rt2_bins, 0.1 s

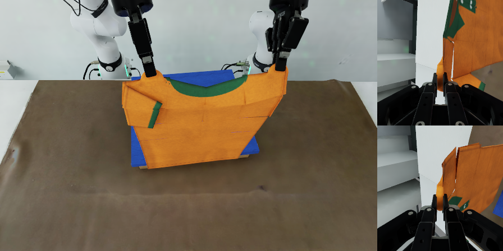R 665 -101 546, 67 23 -70, -71 -8 -70, 11. L 637 170 535, 70 -9 -71, -71 -9 -70, 12. Camera 1036 -40 884, -57 3 -82, 2 100 2

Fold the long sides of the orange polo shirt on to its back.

0 128 128 128 128 128 128 255 128 128 128 128 128 128 255
